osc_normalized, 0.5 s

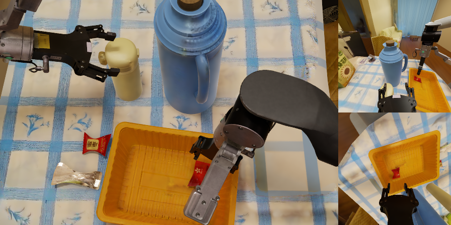R 345 -61 111, -1 17 -99, 42 89 15, 52. L 511 129 244, 14 -87 -47, -99 -16 0, 70. Camera 149 -10 849, 38 4 -93, 1 -100 -4

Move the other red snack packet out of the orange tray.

[-0.034, 0.043, -0.017, -0.082, -0.001, 0.144, -0.45, 0.064, -0.055, 0.027, -0.031, 0.000, 0.014, -0.99]
